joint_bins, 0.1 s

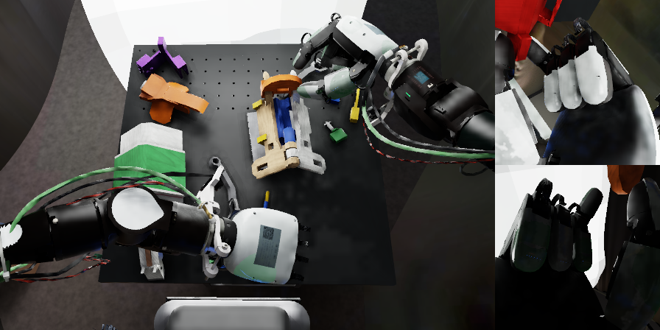R joints -27 -69 84 -10 24 -6, 540 -67 141, -10 97 -20, -99 -11 -6, 30, tips 40 98 68, 43 46 77, 23 76 1, 39 72 -12, 53 71 -25. L joints 25 -60 40 106 -26 -10, 253 4 66, -38 2 -93, -8 -100 1, 10, tips 34 -90 73, 36 -58 79, 15 -76 10, 30 -76 -4, 44 -76 -15. Camera 144 0 700, 39 3 -92, 2 -100 -3

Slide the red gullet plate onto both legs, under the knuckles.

128 128 128 128 128 128 70 128 128 128 128 128 128 128 128 128 128 128 128 128 128 128 128 128 128 128 128 129 0 128 128 128 128 128 128 128 128 128 128 128 128 128 128 128
